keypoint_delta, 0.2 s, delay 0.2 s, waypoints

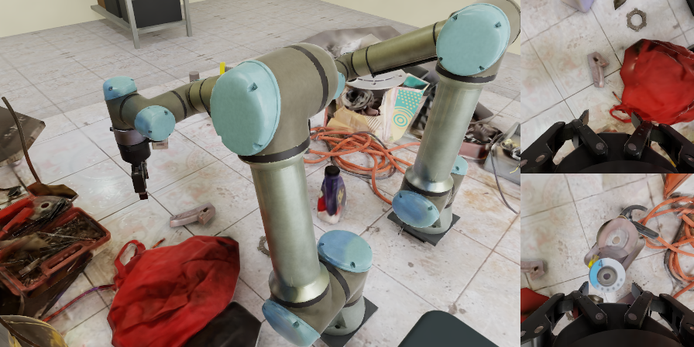R 96 702 1021, 0 100 -1, 90 0 44, 87. L -323 687 801, 0 100 0, 23 0 -97, 87. Camera 884, 0 62 79, 100 -1 0

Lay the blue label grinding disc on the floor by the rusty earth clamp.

R496513499499500501499500502 L500500501502499495499499504
